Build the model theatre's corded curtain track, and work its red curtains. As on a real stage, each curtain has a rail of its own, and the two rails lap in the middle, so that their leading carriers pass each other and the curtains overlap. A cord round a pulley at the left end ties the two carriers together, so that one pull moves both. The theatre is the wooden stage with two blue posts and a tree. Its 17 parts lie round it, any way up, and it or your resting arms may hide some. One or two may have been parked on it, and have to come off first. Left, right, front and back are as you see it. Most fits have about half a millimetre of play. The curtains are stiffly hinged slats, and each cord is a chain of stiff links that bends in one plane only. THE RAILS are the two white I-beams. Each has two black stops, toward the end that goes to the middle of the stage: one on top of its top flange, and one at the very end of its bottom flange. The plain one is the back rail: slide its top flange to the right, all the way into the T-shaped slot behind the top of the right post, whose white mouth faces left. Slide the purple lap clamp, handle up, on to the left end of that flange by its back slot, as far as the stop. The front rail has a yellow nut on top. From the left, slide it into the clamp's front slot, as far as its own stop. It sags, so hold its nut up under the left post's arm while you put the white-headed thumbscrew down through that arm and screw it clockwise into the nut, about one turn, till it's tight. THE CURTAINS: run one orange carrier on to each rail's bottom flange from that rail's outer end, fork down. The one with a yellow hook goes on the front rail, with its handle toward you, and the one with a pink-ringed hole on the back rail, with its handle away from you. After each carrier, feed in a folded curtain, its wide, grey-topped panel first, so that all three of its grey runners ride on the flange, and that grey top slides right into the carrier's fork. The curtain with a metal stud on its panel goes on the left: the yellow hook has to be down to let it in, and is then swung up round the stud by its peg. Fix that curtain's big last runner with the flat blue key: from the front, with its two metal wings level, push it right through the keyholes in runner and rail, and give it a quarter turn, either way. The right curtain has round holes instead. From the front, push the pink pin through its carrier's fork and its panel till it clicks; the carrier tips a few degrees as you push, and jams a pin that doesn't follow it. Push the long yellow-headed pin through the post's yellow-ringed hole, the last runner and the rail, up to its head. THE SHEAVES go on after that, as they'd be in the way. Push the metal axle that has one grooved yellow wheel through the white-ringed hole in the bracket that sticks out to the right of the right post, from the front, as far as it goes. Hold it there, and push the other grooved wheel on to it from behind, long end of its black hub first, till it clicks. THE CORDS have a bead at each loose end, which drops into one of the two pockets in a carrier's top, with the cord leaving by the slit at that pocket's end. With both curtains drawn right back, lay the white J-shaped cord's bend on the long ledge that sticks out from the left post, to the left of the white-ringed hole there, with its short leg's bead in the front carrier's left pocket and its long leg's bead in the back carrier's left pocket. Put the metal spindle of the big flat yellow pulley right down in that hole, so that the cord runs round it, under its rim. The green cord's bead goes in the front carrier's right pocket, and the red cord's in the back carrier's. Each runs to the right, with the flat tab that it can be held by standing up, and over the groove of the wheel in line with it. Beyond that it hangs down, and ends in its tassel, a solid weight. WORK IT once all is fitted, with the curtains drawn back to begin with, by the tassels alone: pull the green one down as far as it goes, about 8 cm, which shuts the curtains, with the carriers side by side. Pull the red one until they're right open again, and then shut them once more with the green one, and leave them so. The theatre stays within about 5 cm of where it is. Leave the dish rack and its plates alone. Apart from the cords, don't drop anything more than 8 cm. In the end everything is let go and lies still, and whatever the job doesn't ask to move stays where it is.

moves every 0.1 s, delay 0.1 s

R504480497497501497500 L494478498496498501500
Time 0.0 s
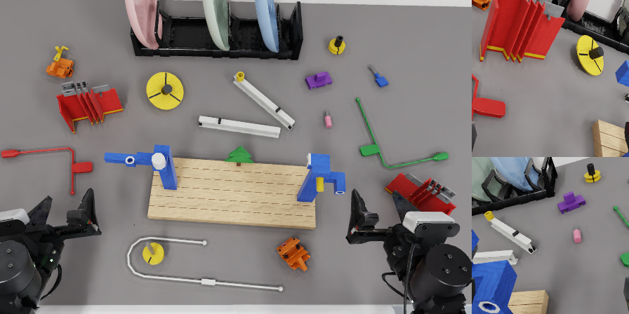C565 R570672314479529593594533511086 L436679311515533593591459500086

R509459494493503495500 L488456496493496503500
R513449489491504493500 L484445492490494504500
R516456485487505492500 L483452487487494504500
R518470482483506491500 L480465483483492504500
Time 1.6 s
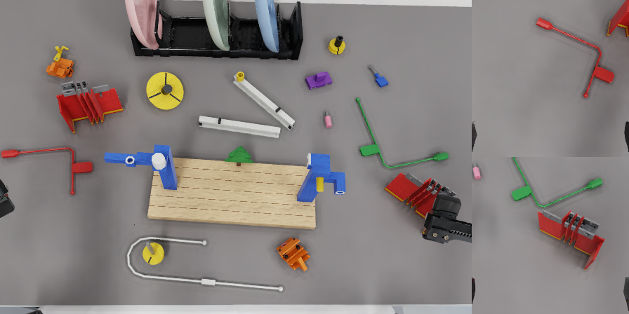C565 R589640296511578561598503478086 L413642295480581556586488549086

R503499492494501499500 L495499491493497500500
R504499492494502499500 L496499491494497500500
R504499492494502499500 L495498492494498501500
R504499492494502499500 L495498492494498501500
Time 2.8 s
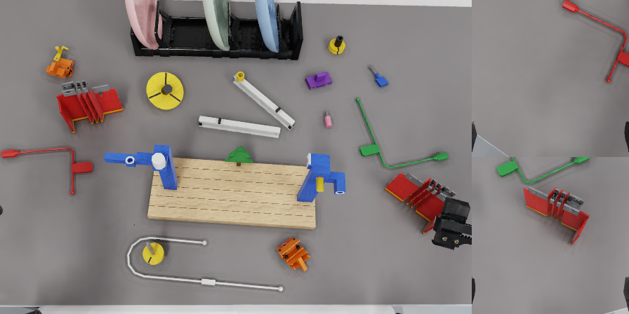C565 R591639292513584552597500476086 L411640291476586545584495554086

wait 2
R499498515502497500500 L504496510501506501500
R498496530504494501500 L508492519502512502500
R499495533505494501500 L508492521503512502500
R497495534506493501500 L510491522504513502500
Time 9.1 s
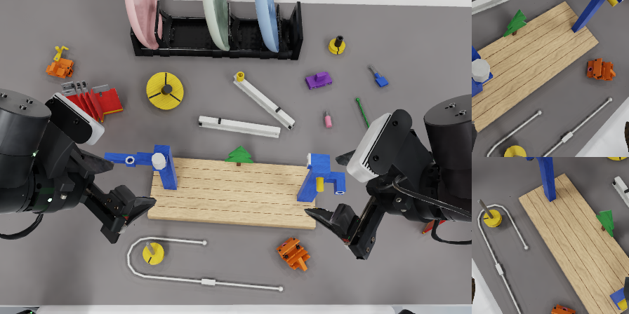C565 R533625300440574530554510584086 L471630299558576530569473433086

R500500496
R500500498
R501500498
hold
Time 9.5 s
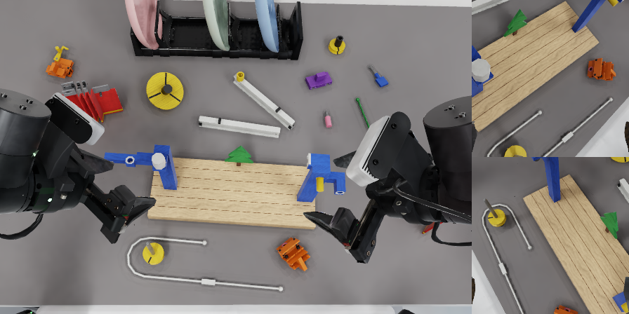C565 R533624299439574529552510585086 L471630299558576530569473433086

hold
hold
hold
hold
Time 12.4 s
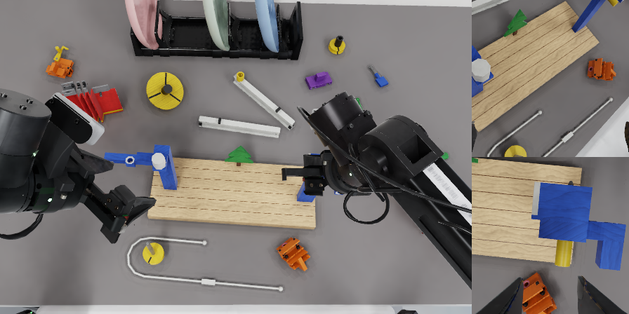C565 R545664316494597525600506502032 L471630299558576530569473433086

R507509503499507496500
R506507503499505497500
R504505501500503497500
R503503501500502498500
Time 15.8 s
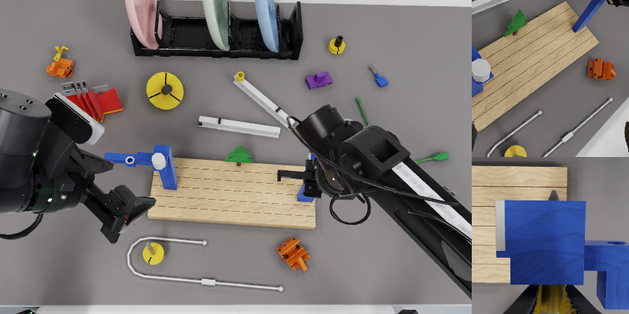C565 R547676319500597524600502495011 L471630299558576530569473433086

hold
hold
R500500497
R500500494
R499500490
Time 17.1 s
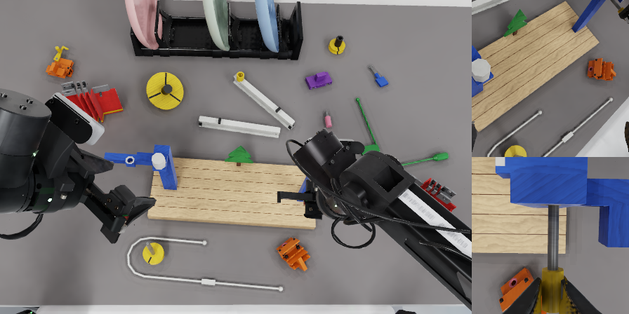C565 R547676310500597525600501495011 L471630299558576530569473433086

R500501491
R500501490
R499502490
R498502492
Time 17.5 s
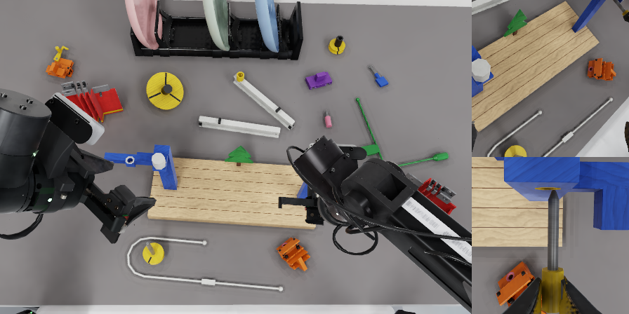C565 R547676308501597525600501495011 L471630299558576530569473433086

R499502495
R499502496
R499502496
R499502497
R498502497
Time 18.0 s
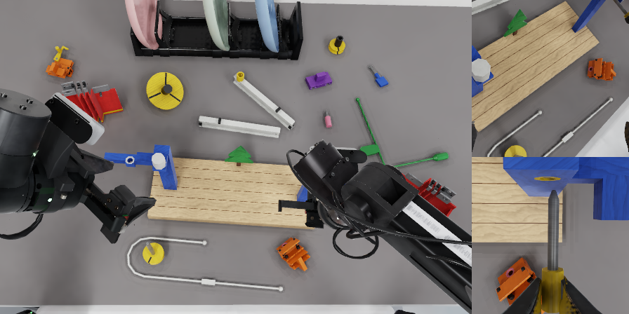C565 R547676307501597525600501494011 L471630299558576530569473433086

R498501497
R498501498
hold
hold
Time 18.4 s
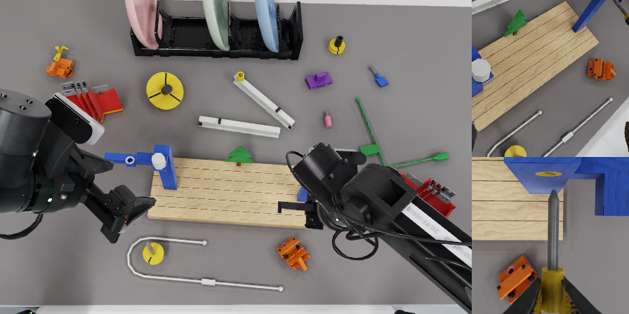C565 R547676306501597525600501494011 L471630299558576530569473433086

hold
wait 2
R507505493496500501490
R513510485493500501490
R516513481491499500490
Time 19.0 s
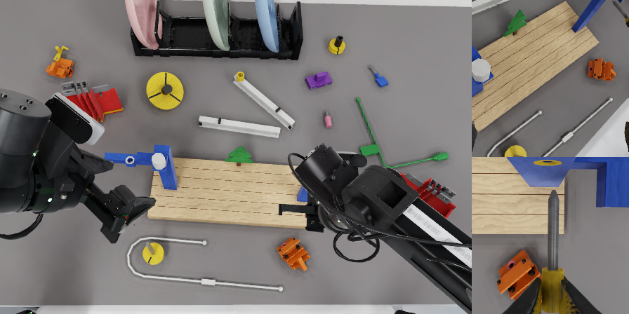C565 R548678304500598522600502494011 L471630299558576530569473433086

R517513480490499500490
R520515481491503500490
R523516481493507501490
R524516485495511500490
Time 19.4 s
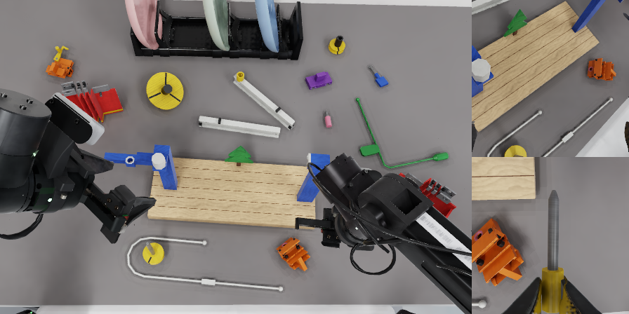C565 R555683297500599511599502490011 L471630299558576530569473433086

R524516491498514500490
R522513498501516500490
R520511504504518500490
R519510507505518499490
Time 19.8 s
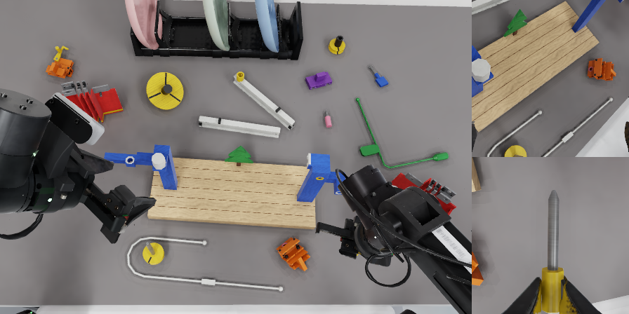C565 R564689293501600508596501472011 L471630299558576530569473433086

R520510507506519498490
R518516507505517498490
R516523506505515498490
R511527506503510498490
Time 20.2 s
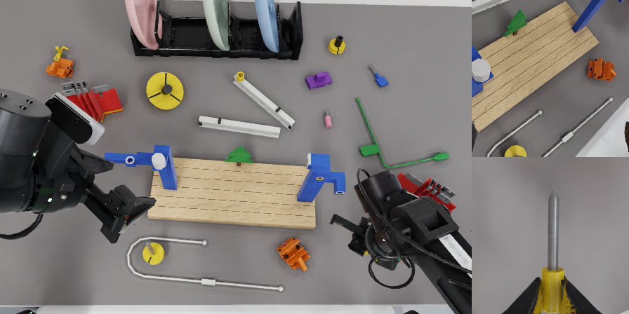C565 R571695294505599513587502451011 L471630299558576530569473433086

R506525506503507499490
R503521505502504499490
R503514504502503499490
R503511504
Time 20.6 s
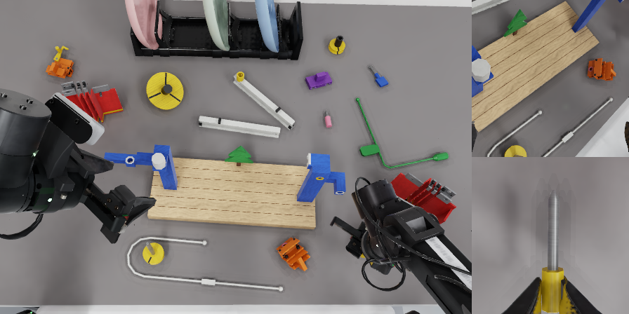C565 R573705295507599513583502444011 L471630299558576530569473433086

R502510503
R502510502
R502508502
R502505502
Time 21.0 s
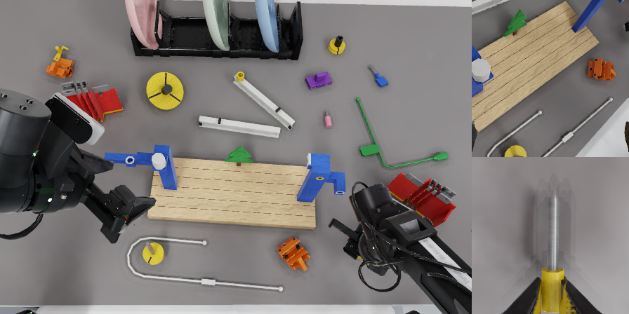C565 R573709295507599514582502443011 L471630299558576530569473433086

R502505502
R502506502
R502507502
R502504502
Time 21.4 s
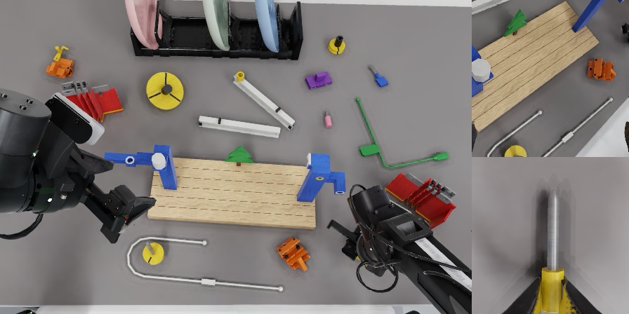C565 R573711295507599514582502444011 L471630299558576530569473433086

R502501502
R502500501
R502500500
R502500500
R502500500
hold
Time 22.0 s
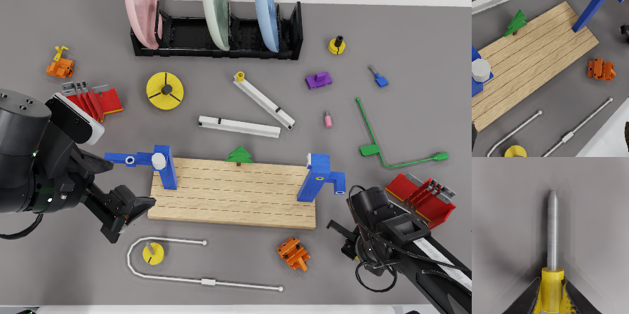C565 R573712295507599515582502443011 L471630299558576530569473433086

hold
hold
hold
R500500500500500500516
R500500500500500500516
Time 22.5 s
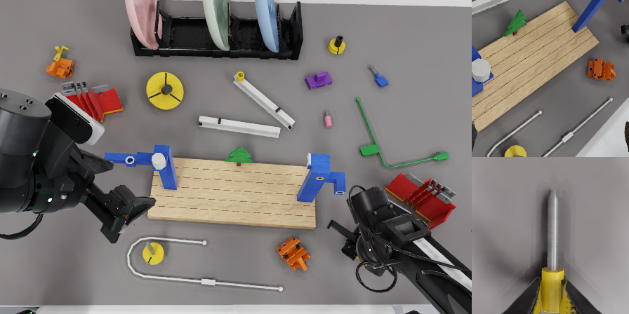C565 R574712295508599515582502443012 L471630299558576530569473433086

R500500500500500500512
hold
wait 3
R499493499
R498487498
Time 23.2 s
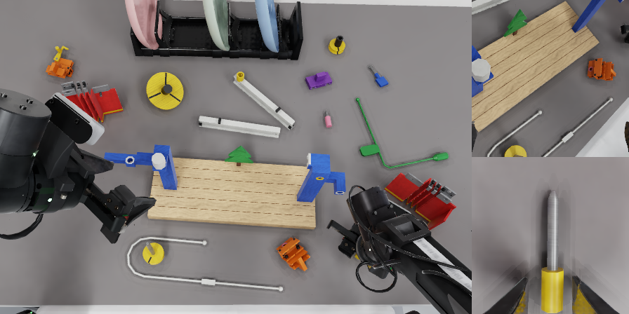C565 R574712295508599515582502443026 L471630299558576530569473433086

R494477498500501502500
R491471499501503504500
R485467498501507507500
R481467497501510510500
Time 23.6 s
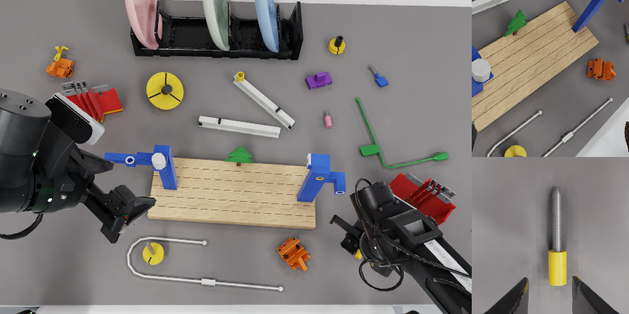C565 R572703295506598516580505441026 L471630299558576530569473433086

R477467497501513513500
R475467497500514515500
R475467495499514516505
R475466493499514516505
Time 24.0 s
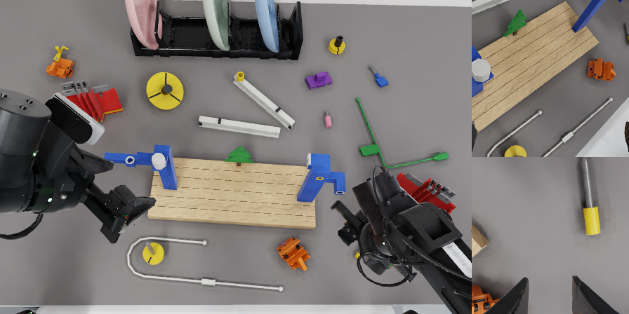C565 R564691295493598519568519429027 L471630299558576530569473433086

R476465494497515515500
R476464496496516515500
R475464505495516513500
R474465513494516511500
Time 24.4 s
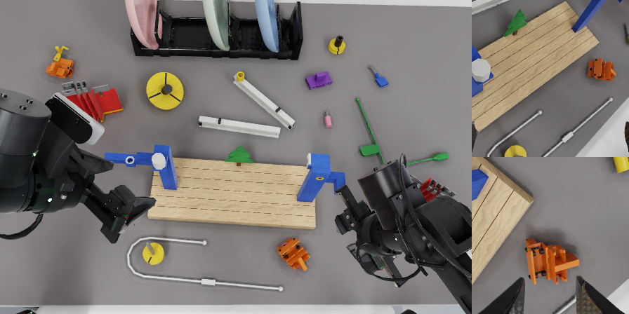C565 R555677294479596520549528418030 L471630299558576530569473433086

R476473521494514508500
R479479524494513506500
R481483525494511505500
R481487527494510504500
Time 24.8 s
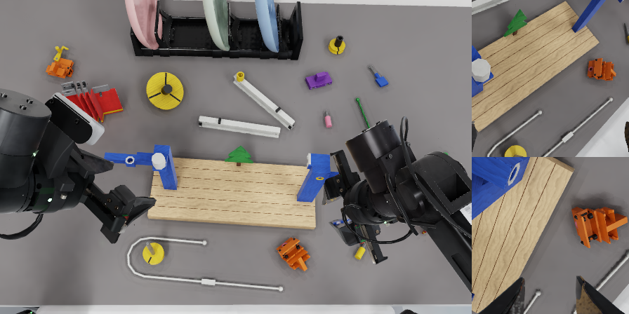C565 R546668303474595518531526409030 L471630299558576530569473433086

R480490529494510503500
R480492531495511503500
R488495518496507502500
R488498518496506502500
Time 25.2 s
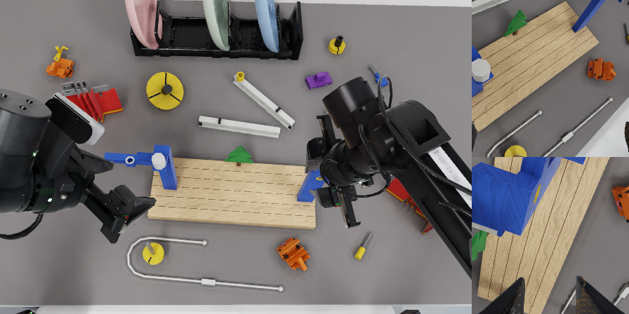C565 R539664314473595516519521404030 L471630299558576530569473433086

R484498524495508502500
R480500532495510503500
R488500518496506502500
R488503518496506502500
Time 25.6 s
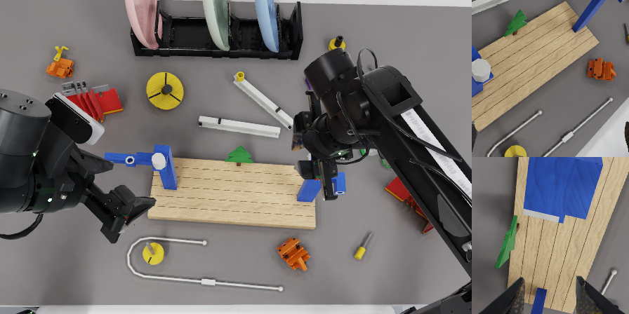C565 R534664324473595515508517402030 L471630299558576530569473433086

R485505524495508502500
R481509531494510502500
R488506518496507502500
R490510516496506502500
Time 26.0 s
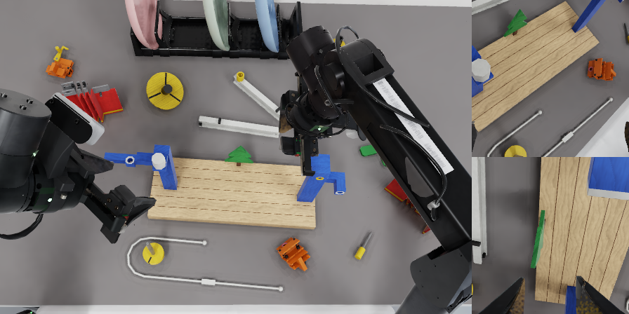C565 R529666333473596513498513401030 L471630299558576530569473433086

R488514523495507502500
R485520530494508502500
R487523527495506502500
R490525525497504502500
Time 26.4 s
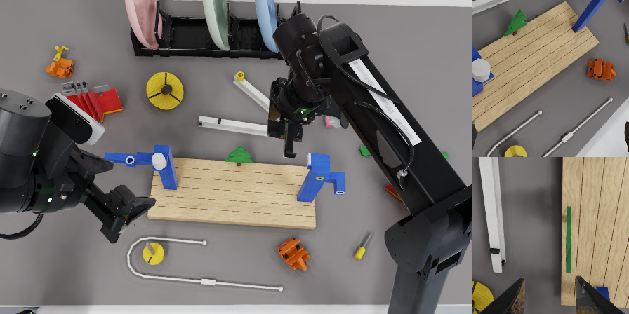C565 R524672343473596511489508401030 L471630299558576530569473433086

R492527525497503501500
R494517516498502501500
R496520513
R498525516
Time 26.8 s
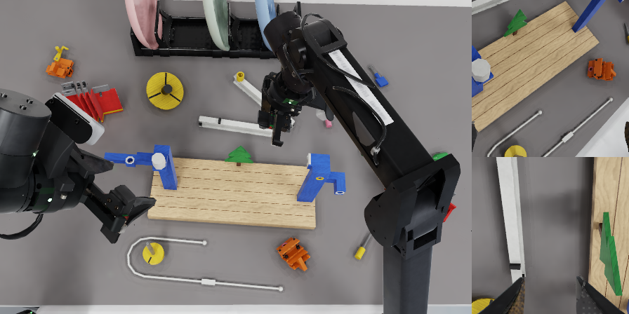C565 R523680351474596510485506401030 L471630299558576530569473433086

R498531520
R498523513
R498517510499498501500
R498517509499497501500
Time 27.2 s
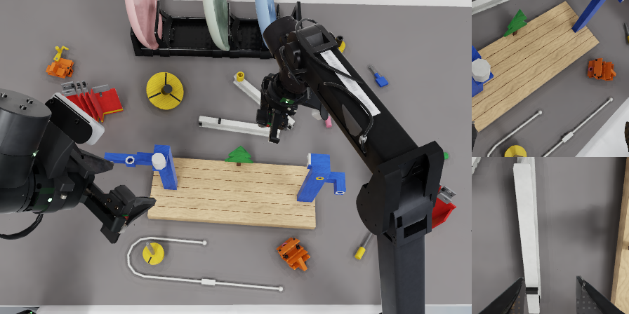C565 R523689356474596509483505402030 L471630299558576530569473433086

R499519508499498501500
R499516506
R499513504
R499513502498498501500
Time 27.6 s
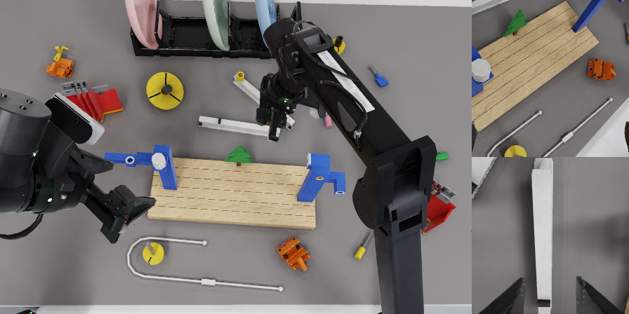C565 R523694360473596510484506401030 L471630299558576530569473433086

R499512502498498501500
R498511502
R498510503
R498510502
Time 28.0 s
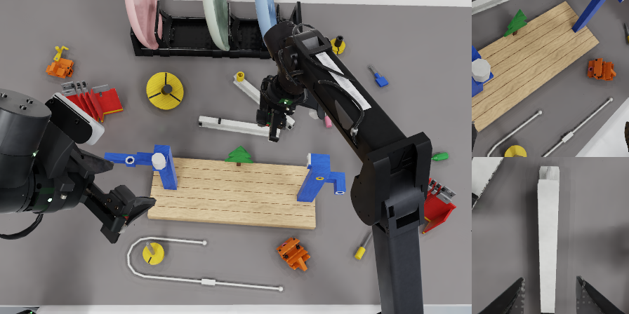C565 R524697361473596509485505401030 L471630299558576530569473433086

R498507501
R498505500
R498505499
R498504498
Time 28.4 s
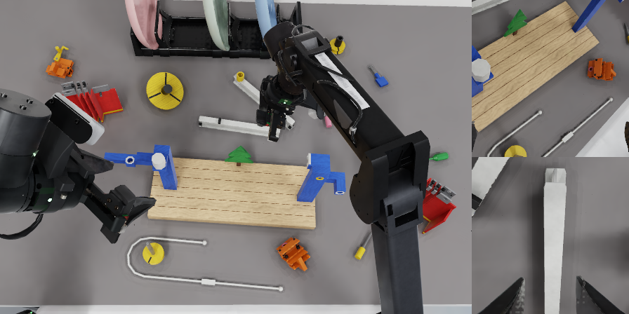C565 R524699362473596509485505401030 L471630299558576530569473433086

R498503498
R498503499
R499503499
R499502499
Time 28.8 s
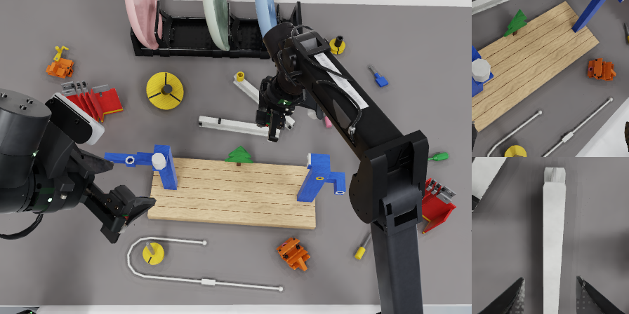C565 R523699362472596509485505401030 L471630299558576530569473433086

hold
hold
R497511500
R494520501499500500500
R493523501
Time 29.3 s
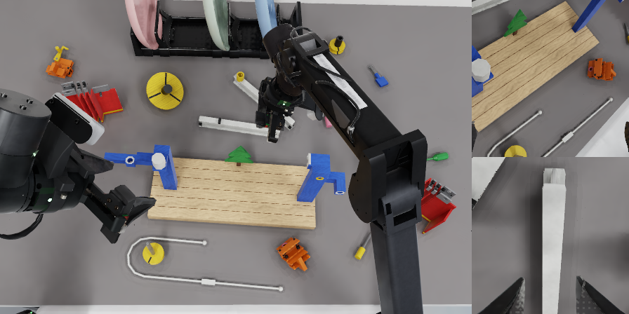C565 R523701362472596508486504401030 L471630299558576530569473433086

R494520500
R495515500
R496513500
R497511500499501500500
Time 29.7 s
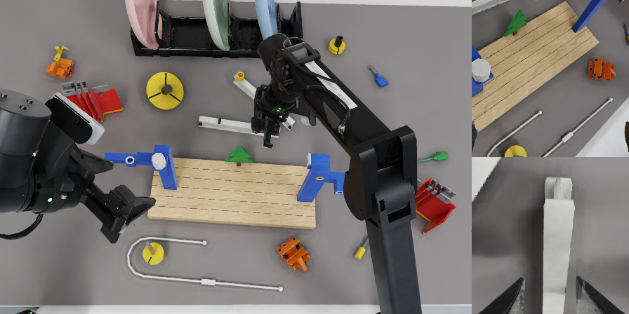C565 R521708362472596508486504401030 L471630299558576530569473433086

R497510500
R497509499
R497508500
R497509499
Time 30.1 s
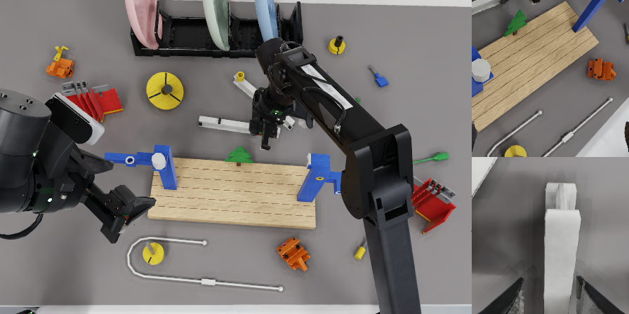C565 R521711363472596507486504401030 L471630299558576530569473433086

R498507498
R499505498
R499503498
R499503498
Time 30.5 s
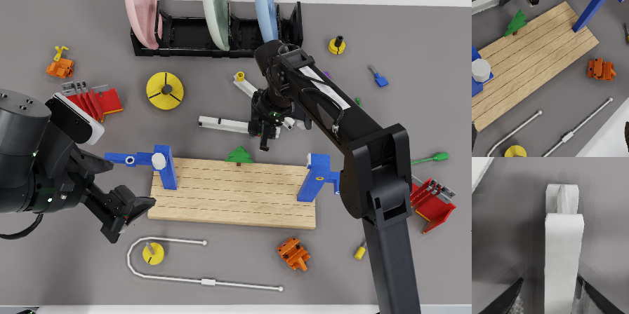C565 R520712363472596508486504401030 L471630299558576530569473433086

R499503498
R499503498
R499503499
R499503499
R499502499
R499502499
R499502499
R500502499
R500502499
R500502499
R500502499
hold
R500502499
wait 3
R500501499499500500470
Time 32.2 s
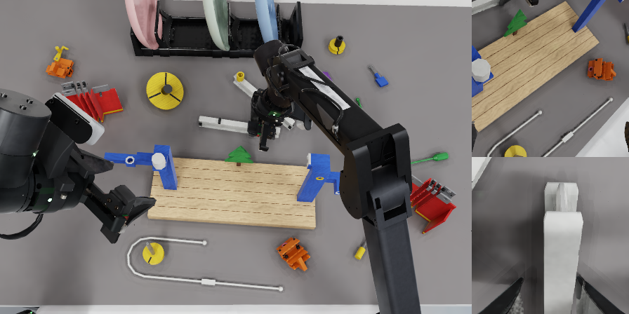C565 R520712363472596508485504401030 L471630299558576530569473433086

R500501499499500500470
R502500503501500499484
R503500504501501499488
R503501504501501499488
